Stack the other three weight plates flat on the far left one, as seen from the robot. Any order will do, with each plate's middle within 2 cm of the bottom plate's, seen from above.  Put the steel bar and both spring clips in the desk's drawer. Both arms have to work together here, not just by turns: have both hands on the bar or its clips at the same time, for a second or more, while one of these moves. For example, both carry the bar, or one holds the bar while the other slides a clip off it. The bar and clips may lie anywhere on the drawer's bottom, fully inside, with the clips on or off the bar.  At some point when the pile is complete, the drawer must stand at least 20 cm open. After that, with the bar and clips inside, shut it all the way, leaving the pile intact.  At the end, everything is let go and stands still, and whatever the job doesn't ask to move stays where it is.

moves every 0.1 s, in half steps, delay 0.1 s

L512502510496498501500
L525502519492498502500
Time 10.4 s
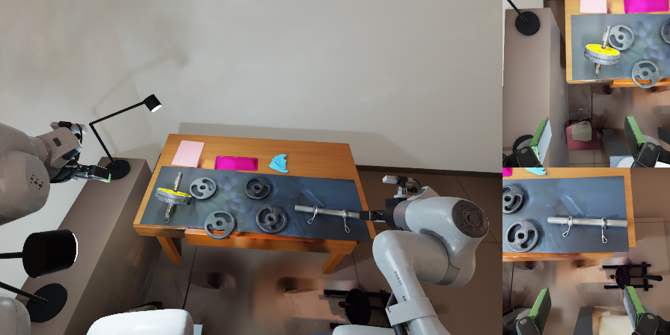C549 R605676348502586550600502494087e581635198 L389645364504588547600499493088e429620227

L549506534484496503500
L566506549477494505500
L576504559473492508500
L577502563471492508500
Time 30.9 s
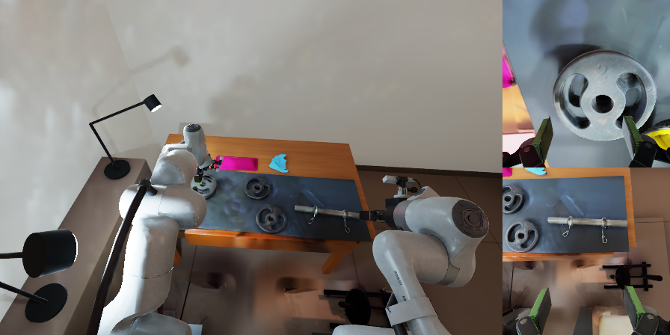C549 R605676348502586550600502494087e581635198 L446754452501600504480504402084e445643338

L568540411490468502500
L580568400489464505500
L580578396489462505500
L575576402491462504500
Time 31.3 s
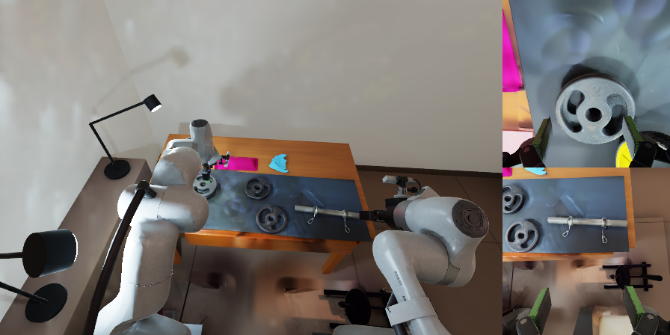C549 R605676348502586550600502494087e581635198 L458747446502600503494503400084e448638333

L541572417493472506500
L539568418495472503500
L541566417495468503500
L554566410495464503500
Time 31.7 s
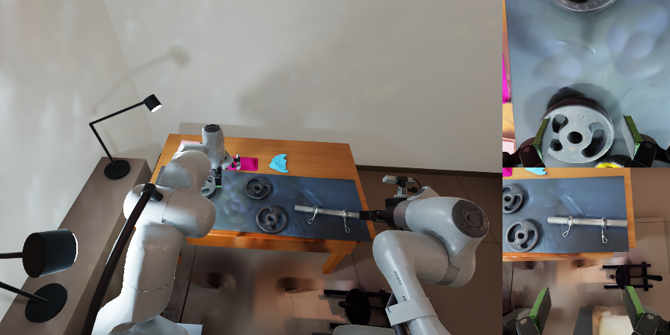C549 R605676348502586550600502494087e581635198 L469748440502600502509502400084e453635330

L540566420495472503500
L545566418495472503500
L547566416495468503500
L556566412493464504500
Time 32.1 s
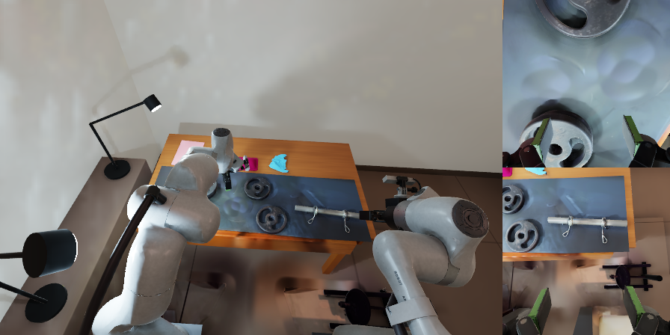C549 R605676348502586550600502494087e581635198 L479749435502600503523502403084e456633326

L538564422495472503500
L542564421495472503500
L544564419495470503500
L552564413495464503500
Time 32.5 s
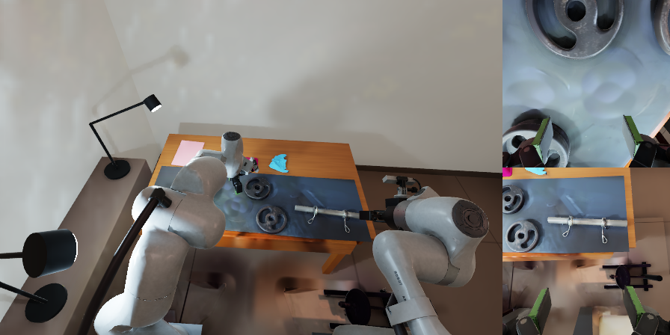C549 R605676348502586550600502494087e581635198 L489749429502600502537501407084e460632324

L537564424495472505500
L538564422495472505500
L540564422495470505500
L549564417495464503500
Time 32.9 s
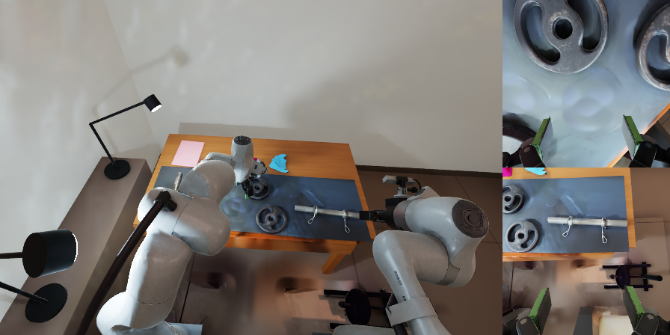C549 R605676348502586550600502494087e581635198 L500750423502600502550501413084e464631321

L531564428495472503500
L535564425495472505500
L537564424495468505500
L547564418495464505500
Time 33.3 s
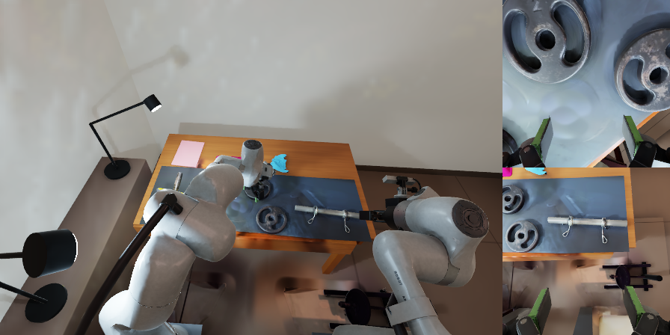C549 R605676348502586550600502494087e581635198 L510750418502600501562500421084e467631318

L529564428497474505500
L531564428497472505500
L533566427495468505500
L542566423495464505500
